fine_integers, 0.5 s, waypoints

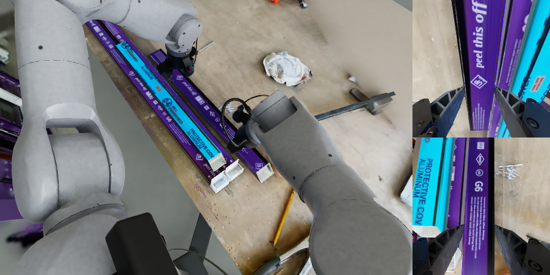R 361 251 46, -4 33 -94, 99 15 1, 50. L 314 580 46, -3 23 -97, -99 -14 -1, 50. Camera 103 -13 735, 23 42 -88, 87 -49 0
36059,25118,4582,-18651,-21829,-3331,4972,31374,57997,4641,-22476,19447,2554,4954

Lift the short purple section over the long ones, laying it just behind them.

35704,25336,2527,-18779,-21514,-3326,7068,31407,58333,2677,-22338,19507,2743,7092
